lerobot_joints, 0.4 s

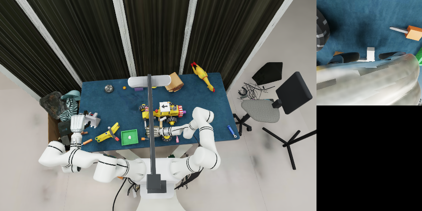R joints 73 -97 -12 -82 -90 48 -52, 310 26 30, 33 4 -94, -13 99 0, 37, tips -7 87 127, -20 120 149, -18 82 83, -33 77 73, -53 77 67. L joints -22 -61 21 -98 74 105 1, 351 432 241, 58 -34 -74, 81 13 58, 42, tips -4 87 142, 13 125 161, 19 77 104, 39 77 99, 54 76 80. Camera -154 7 1356, 45 -3 -89, -6 -100 0
{"right_j1.pos": 73.3, "right_j2.pos": -96.8, "right_j3.pos": -12.2, "right_j4.pos": -82.1, "right_j5.pos": -90.4, "right_j6.pos": 48.5, "right_j7.pos": -51.7, "right_grip.pos": 38, "right_thumb_x.pos": -7.0, "right_thumb_y.pos": 87.4, "right_thumb_z.pos": 126.6, "right_index_x.pos": -19.7, "right_index_y.pos": 119.9, "right_index_z.pos": 149.4, "right_middle_x.pos": -18.0, "right_middle_y.pos": 82.2, "right_middle_z.pos": 82.6, "right_ring_x.pos": -32.6, "right_ring_y.pos": 77.3, "right_ring_z.pos": 73.1, "right_little_x.pos": -52.5, "right_little_y.pos": 77.2, "right_little_z.pos": 67.4, "left_j1.pos": -21.7, "left_j2.pos": -60.7, "left_j3.pos": 21.2, "left_j4.pos": -97.7, "left_j5.pos": 73.6, "left_j6.pos": 105.1, "left_j7.pos": 0.6, "left_grip.pos": 42, "left_thumb_x.pos": -3.6, "left_thumb_y.pos": 87.2, "left_thumb_z.pos": 142.3, "left_index_x.pos": 13.3, "left_index_y.pos": 124.8, "left_index_z.pos": 161.1, "left_middle_x.pos": 19.5, "left_middle_y.pos": 76.8, "left_middle_z.pos": 104.5, "left_ring_x.pos": 39.0, "left_ring_y.pos": 77.0, "left_ring_z.pos": 98.8, "left_little_x.pos": 54.2, "left_little_y.pos": 75.6, "left_little_z.pos": 80.5}

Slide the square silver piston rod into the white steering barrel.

{"right_j1.pos": 72.9, "right_j2.pos": -99.0, "right_j3.pos": -12.8, "right_j4.pos": -78.2, "right_j5.pos": -91.7, "right_j6.pos": 49.1, "right_j7.pos": -49.5, "right_grip.pos": 35, "right_thumb_x.pos": -7.1, "right_thumb_y.pos": 86.9, "right_thumb_z.pos": 127.4, "right_index_x.pos": -19.7, "right_index_y.pos": 120.0, "right_index_z.pos": 149.4, "right_middle_x.pos": -18.0, "right_middle_y.pos": 82.2, "right_middle_z.pos": 82.6, "right_ring_x.pos": -32.6, "right_ring_y.pos": 77.3, "right_ring_z.pos": 73.1, "right_little_x.pos": -52.5, "right_little_y.pos": 77.2, "right_little_z.pos": 67.4, "left_j1.pos": -21.7, "left_j2.pos": -60.7, "left_j3.pos": 21.2, "left_j4.pos": -97.7, "left_j5.pos": 73.6, "left_j6.pos": 105.1, "left_j7.pos": 0.6, "left_grip.pos": 50, "left_thumb_x.pos": -3.6, "left_thumb_y.pos": 87.3, "left_thumb_z.pos": 142.2, "left_index_x.pos": 13.4, "left_index_y.pos": 124.3, "left_index_z.pos": 161.0, "left_middle_x.pos": 19.5, "left_middle_y.pos": 76.8, "left_middle_z.pos": 104.5, "left_ring_x.pos": 39.0, "left_ring_y.pos": 76.9, "left_ring_z.pos": 98.6, "left_little_x.pos": 54.2, "left_little_y.pos": 75.6, "left_little_z.pos": 80.4}
